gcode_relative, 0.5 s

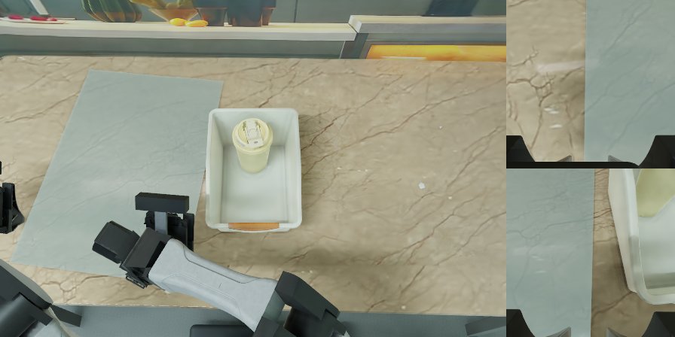R 288 187 66, 67 -10 -73, -10 -99 4, 40. L 340 559 71, 57 -6 -82, -12 -99 0, 40. Camera 23 17 898, 47 2 -88, 1 -100 -2

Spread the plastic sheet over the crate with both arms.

T1 G91 G1 X-0.1 Y0.1 Z-0.1 A-0.3 B0.1 C-0.2 S41.2
T2 G91 G1 X0.4 Y-0.1 Z-1.4 A0.0 B0.0 C0.0 S41.5
